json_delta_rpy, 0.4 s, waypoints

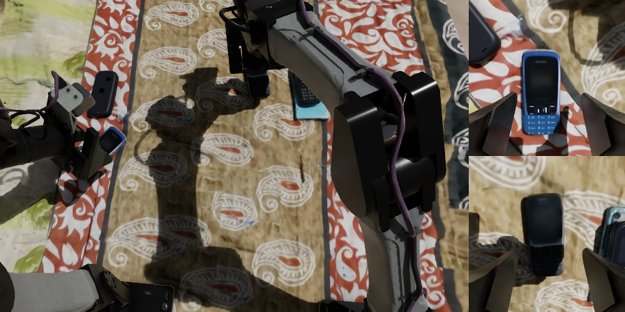R 489 2 51, 53 6 -84, 15 -99 3, 75. L 282 319 48, 54 -45 -72, -60 -80 5, 75. Camera 57 -2 646, 35 6 -94, 8 -100 -4

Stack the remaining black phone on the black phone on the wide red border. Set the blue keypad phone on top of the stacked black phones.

{"right": {"position": {"x": 5.5, "y": 6.5, "z": -20.0}, "rotation": {"roll": 1.4, "pitch": -1.1, "yaw": 1.1}}, "left": {"position": {"x": 5.7, "y": 4.5, "z": -18.0}, "rotation": {"roll": 2.2, "pitch": -2.5, "yaw": -0.3}, "grip": 0.88}}
